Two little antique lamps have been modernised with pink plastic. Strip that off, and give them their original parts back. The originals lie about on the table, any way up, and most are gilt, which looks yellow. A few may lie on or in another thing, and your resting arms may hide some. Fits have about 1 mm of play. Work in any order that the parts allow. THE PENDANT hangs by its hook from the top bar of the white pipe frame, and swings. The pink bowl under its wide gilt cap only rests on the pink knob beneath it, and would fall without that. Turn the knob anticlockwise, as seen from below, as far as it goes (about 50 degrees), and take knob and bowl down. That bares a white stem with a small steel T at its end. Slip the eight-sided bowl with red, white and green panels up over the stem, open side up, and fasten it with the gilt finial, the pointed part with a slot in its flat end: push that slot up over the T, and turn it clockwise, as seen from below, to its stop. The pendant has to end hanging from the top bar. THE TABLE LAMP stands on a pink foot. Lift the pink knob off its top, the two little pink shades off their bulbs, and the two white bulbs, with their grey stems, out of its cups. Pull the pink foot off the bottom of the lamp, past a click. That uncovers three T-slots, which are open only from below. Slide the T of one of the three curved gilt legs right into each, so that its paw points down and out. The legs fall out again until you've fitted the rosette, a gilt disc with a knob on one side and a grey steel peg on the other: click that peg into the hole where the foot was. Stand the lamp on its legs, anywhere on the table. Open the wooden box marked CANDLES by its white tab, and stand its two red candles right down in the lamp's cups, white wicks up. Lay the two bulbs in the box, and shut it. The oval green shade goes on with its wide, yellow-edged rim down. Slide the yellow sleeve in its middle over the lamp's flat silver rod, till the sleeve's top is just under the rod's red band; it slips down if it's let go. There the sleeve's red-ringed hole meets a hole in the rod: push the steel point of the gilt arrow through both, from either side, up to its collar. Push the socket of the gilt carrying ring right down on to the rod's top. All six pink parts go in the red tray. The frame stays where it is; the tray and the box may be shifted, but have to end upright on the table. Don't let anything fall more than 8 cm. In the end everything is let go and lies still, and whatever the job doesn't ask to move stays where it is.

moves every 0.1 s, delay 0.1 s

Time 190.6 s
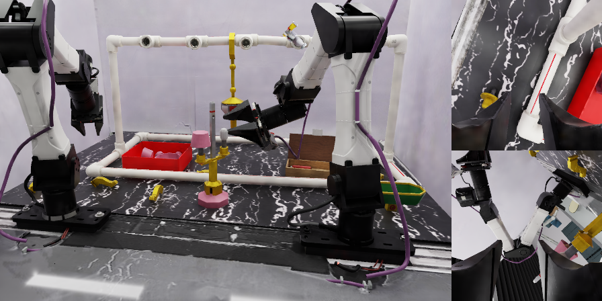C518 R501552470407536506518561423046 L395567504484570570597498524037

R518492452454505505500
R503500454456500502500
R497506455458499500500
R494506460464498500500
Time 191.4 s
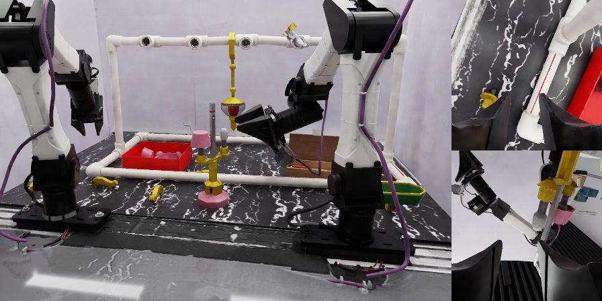C518 R506550456407537494513519403046 L395567504484570570597498524037

R500500485488500502500
R500500485488500502500
R500500485488500502500
R500499486489500502500
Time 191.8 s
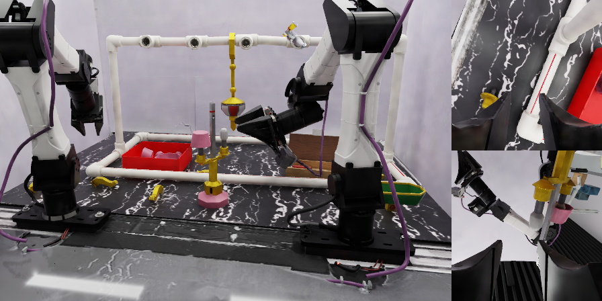C518 R506551455407537493513514402046 L395567504484570570597498524037

R499497490492499502500
R499497494496499501500
R499498498
hold
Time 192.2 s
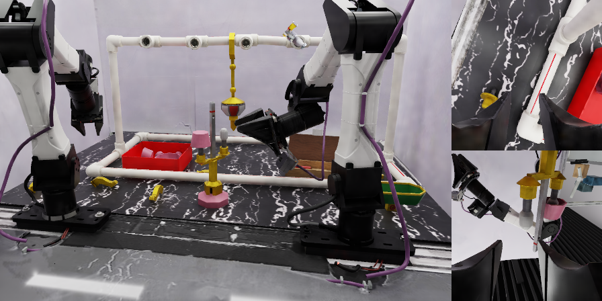C518 R506551452407535489513506401046 L395567504484570570597498524037

hold
hold
hold
hold
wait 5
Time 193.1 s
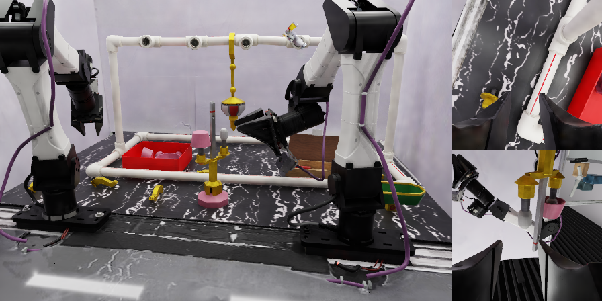C518 R506551451407535489514505401046 L395567504484570570597498524037

hold
hold
hold
hold
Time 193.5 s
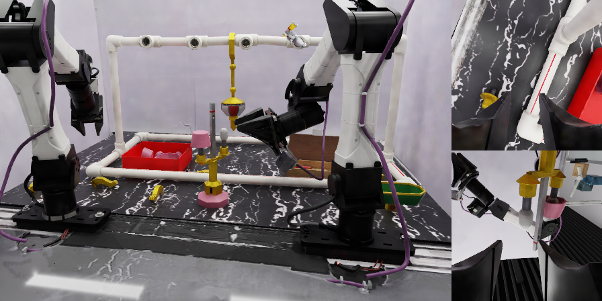C518 R506550452407535489514506401046 L395567504484570570597498524037

hold
R494503498499497500500
R488505496498495500500
R489505496498495500500
R488507496497495500500
R490506498497496500500
R489506498497495500500
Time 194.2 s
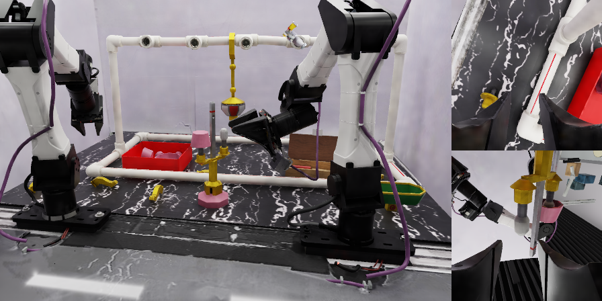C518 R502551450408535483520505402046 L395567504484570570597498524037

R491505498497496500500
R493505499497497500500
R494504497497497499500
R493504497497496499500
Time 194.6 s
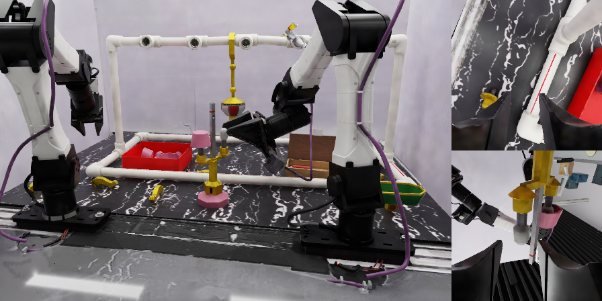C518 R499552450409535479524505403046 L395567504484570570597498524037

R492505497496496499500
R495505497496497499500
R498505496495499499500
R500503497496500499500
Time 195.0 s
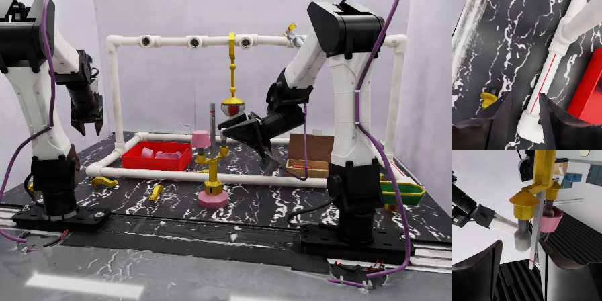C518 R496553449410535475528505404046 L395567504484570570597498524037

R501503498496500499500
R501503498496500499500
R501503497496500499500
R501502498497500499500
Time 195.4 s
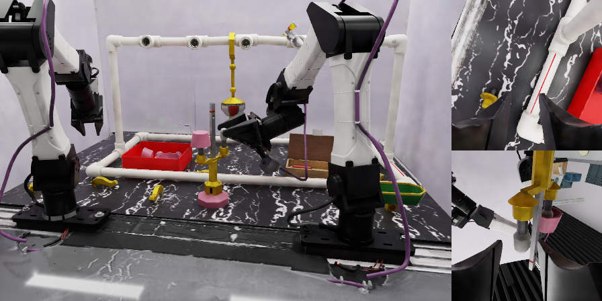C518 R496553449410535475529504404046 L395567504484570570597498524037

R501502499
R500501499
R500501500499500500462
R500500500500500500462
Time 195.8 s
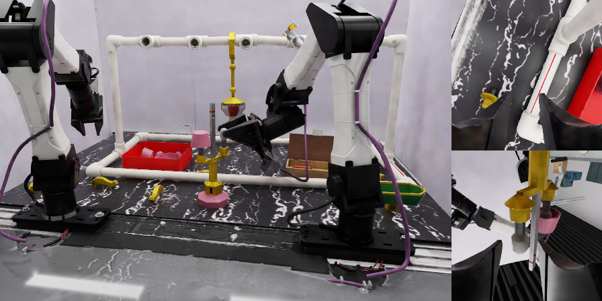C518 R497553449410535474529502404040 L395567504484570570597498524037

R500500500500500500474
R500500500500500500489
R500500500500500500489
R500500500500500500489
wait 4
R501494498498500500490 L515500489499509499531
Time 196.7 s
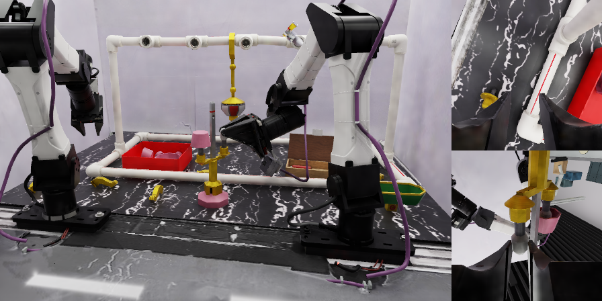C518 R497553449410535474529502404019 L395567504484570570597498524037

R501488497496500499490 L529500479498518497531
R501481496496500499490 L547497464499528497523
R501475496497500499490 L560490453502534497500
R501470498500500500490 L572486446504539496500
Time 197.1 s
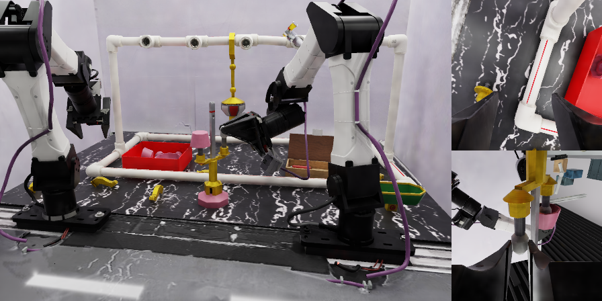C518 R497552449410535473529498404019 L399568500491571570599497516067

R500464500504501501490 L576486442505542496500
R508467502506504501490 L573487441505542495500
R516473504507508500490 L570489440505542495500
R527485505505512498490 L568489440505543495500
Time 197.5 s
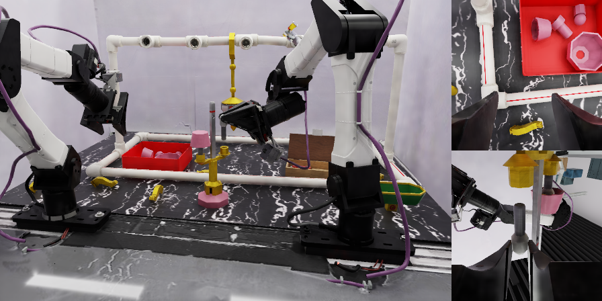C518 R497544449410535473529501404019 L422560484524562574596494474067

R535495508505516496490 L568487441506544494500
R545513509503519490490 L570487438506547494500
R549526510503521485490 L570487436507548493500
R556541517502522477490 L565485437508547493500
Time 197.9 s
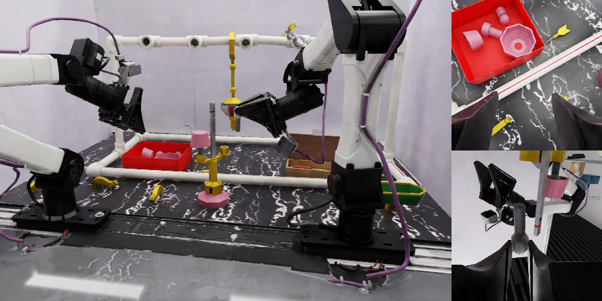C518 R507541452408537489514505401019 L443554469558552563576494435067

R562551521500523471490 L559483440510544492500
R570551533501523465490 L555480446511539492500
R576548541502523461490 L555478451513536492500
R580541547503521458490 L552482457511530493500
